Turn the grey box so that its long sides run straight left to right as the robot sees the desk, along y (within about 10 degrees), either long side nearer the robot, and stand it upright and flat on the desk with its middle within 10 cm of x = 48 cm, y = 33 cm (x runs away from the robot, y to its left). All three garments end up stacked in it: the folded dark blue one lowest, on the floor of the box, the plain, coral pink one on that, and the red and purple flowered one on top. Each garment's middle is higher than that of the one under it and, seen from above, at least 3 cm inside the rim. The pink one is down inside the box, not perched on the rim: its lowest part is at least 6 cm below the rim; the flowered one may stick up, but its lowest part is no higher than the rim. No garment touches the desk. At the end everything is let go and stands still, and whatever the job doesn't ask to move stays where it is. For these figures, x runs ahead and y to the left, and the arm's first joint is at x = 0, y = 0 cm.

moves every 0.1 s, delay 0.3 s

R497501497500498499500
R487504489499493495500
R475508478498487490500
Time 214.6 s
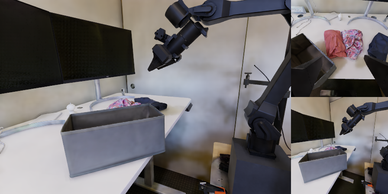C514 R507510390431565533542499591087

R466513466498481485500
R461519455498476482500
R460524446498473480500
R464528439498472480500
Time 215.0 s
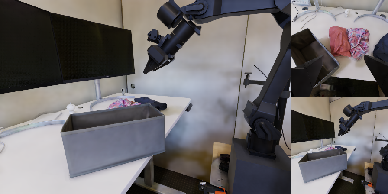C514 R501513384435572523530497595087

R470530436499473481500
R477530438500474482500
R485527445500477484500
R492522457500483488500
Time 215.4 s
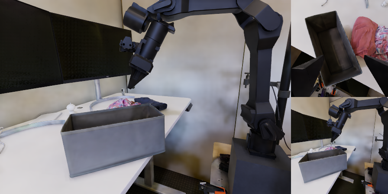C514 R487523362453588499492497600087

R497514474500490493500
R499506490500496497500
hold
hold
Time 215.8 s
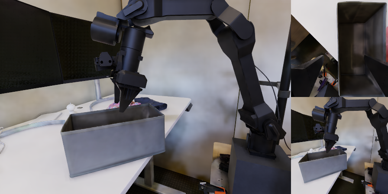C514 R483532342473595488464502593087

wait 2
R498505499501500498473
R496511499501501497473
R495515499502501496487
R496515498502500496508
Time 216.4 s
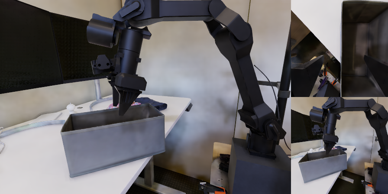C514 R483533341475596487462502593080

R497510499501500497500
R499510500501501497485
R500513500501501498486
R500516500501500498500
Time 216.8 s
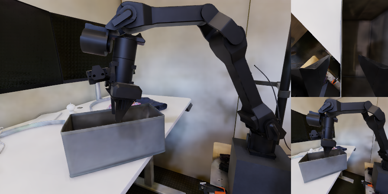C514 R481539340480597490462502593061

R500516500501500497500
R500510500
R500511500501500498484
R500513501501500498485
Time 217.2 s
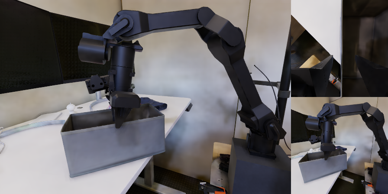C514 R481544340483598491463502593047

R501515500
R501516501501500498500
R500511500
R500504500500501499467
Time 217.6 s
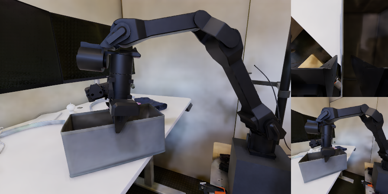C514 R482548340486599492463502593031

R500501500500501500467
R500499500500500500483
hold
hold
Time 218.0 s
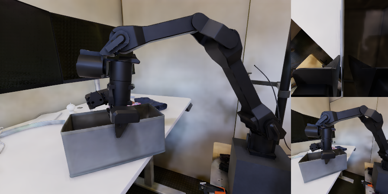C514 R482552340487599493464502593010

hold
R499500494500497501497
R498500488500494501497
R496499485499493501497
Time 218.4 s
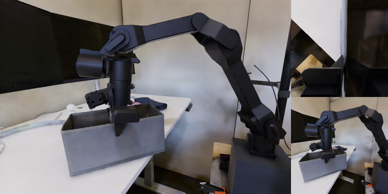C514 R482551340487599493464502593003

R496498485499494501497
R497499485499493501497
R497500485500493500497
R497500485500492500497
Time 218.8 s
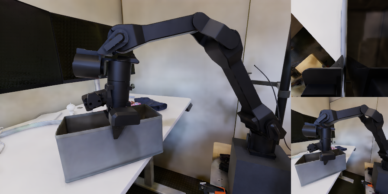C514 R481551336486599491457502590003

R497499488500494500497
R497500489500493500497
R497500487499492501497
R497500485499491501497
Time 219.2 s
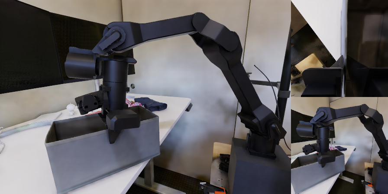C514 R480551331487599490449502586003

R498500489499494501497
R497499490500494501497
R497500488500492500497
R497499487500491500497
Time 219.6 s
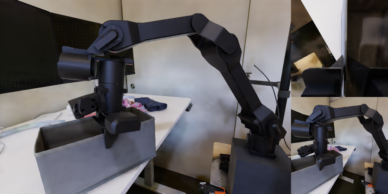C514 R479551326487598487440502580003

R498500486499490500497
R497500486498489501497
R498500489498492501497
R498500491499492501497
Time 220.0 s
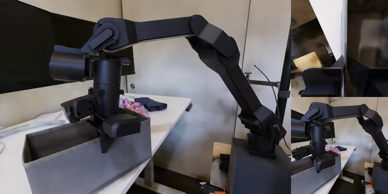C514 R478551322488598486432503573003

R497500489499489502497
R498500488499486501497
R499500491499486500497
R500499495499487501497
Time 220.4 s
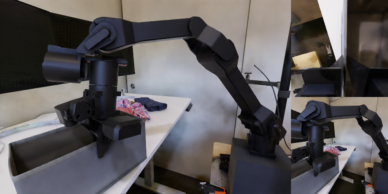C514 R477552318489598482423503564003

R500500498498487501497
R500501500498492500525
R500500500499497500525
R500500499500500500520
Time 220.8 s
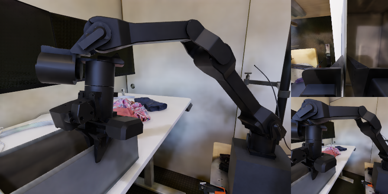C514 R476552315492597478413503548003

hold
hold
hold
R500494500500500502531
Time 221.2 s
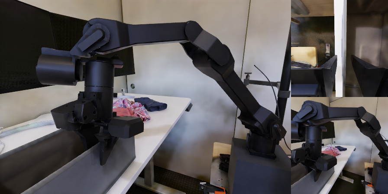C514 R476552315493597476410504544029

R500487500499500503531
R500485500499500504518
R500484500499500504500
R500485500498500504500
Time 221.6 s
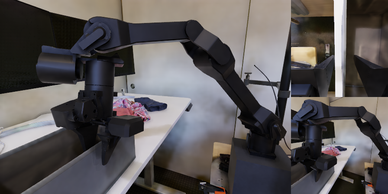C514 R476551315492597476410503544052

R499485500497500503508
R499485500497500503508
R500485499497500503505
R500486499497500503500
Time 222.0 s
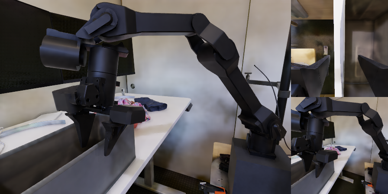C514 R476544314486596474410499544062

R500485499497500503507
R500485499497500503508
R500484500496500504505
R500485500496500504500
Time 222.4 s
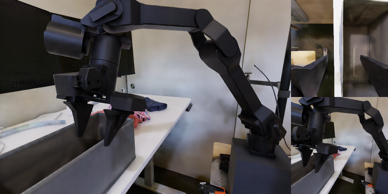C514 R475539314483594470410498544071

R500486500496500504508
R500486499497500504508
R499485499496501504505
R499486500496501503500
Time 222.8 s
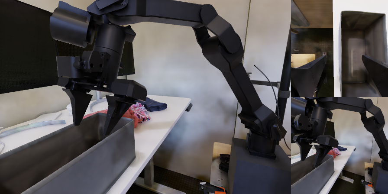C514 R475533314478591465411495545079

R500492500
R500497500
hold
hold
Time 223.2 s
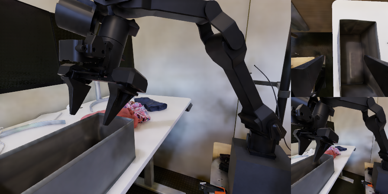C514 R475528314473588461411493546086

R497501505500502500500
R490503519500508500500
R480506540499516500500
R472510562499524499500
R468513581498531499500
R470515599497537499500
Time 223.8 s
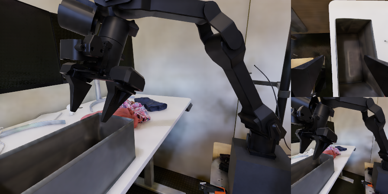C514 R472528318470588462415493552086

R476516617497541500500
R487518630496545501500
R500518640496548502500
R516519645496549503500
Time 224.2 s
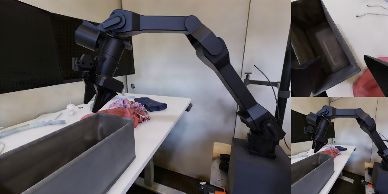C514 R460534352457588477446496584086

R533519645496549504500
R549519640496548505500
R562519630496547505500
R570518617497544506500
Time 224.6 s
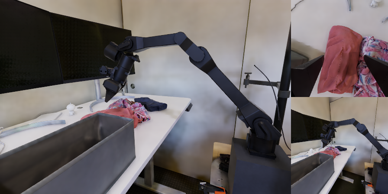C514 R461542408449586506511500599086

R573515601498539506500
R571513583499533506500
R563510563499527505500
R549508544499521504500
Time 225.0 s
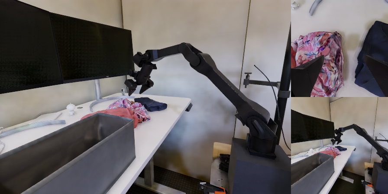C514 R485549458456583534568507573086

R529505525500512502500
R511501510500504501500
R501500501
hold
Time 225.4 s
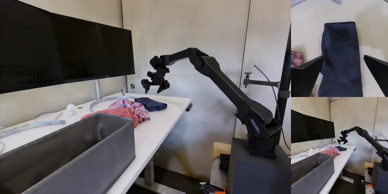C514 R507554482466582547589512544086

hold
hold
hold
R500506501
